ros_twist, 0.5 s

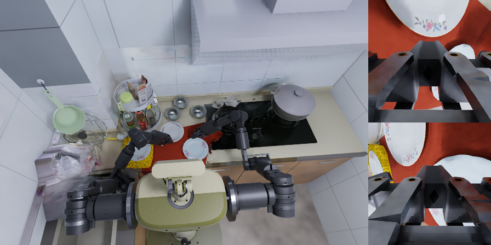R 482 -105 72, 6 67 -74, -7 -74 -67, 0. L 456 51 74, 24 -52 -82, 34 -75 57, 0. Camera -171 -4 1278, 54 -3 -84, -7 -100 -1

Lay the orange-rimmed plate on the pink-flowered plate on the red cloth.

right_twist: {linear: {x: 0.024, y: 0.017, z: -0.002}, angular: {x: -0.05, y: 0.00, z: 0.06}}
right_gripper: {position: 0.012}
left_twist: {linear: {x: 0.035, y: 0.072, z: 0.000}, angular: {x: -0.01, y: 0.00, z: 0.04}}
left_gripper: {position: 0.012}
